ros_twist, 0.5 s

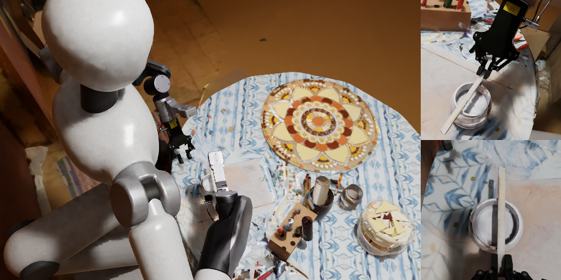R 226 -145 83, 19 52 -83, 94 -35 -1, 8. L 197 13 112, -5 -74 -67, -97 -13 22, 27. Camera -46 -569 1208, 27 46 -85, 86 -51 0

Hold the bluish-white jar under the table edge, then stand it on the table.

right_twist: {linear: {x: 0.117, y: 0.081, z: -0.012}, angular: {x: -0.01, y: 0.00, z: -0.20}}
right_gripper: {position: 0.000}
left_twist: {linear: {x: 0.005, y: -0.041, z: -0.007}, angular: {x: -0.07, y: -0.02, z: 0.01}}
left_gripper: {position: 0.026}
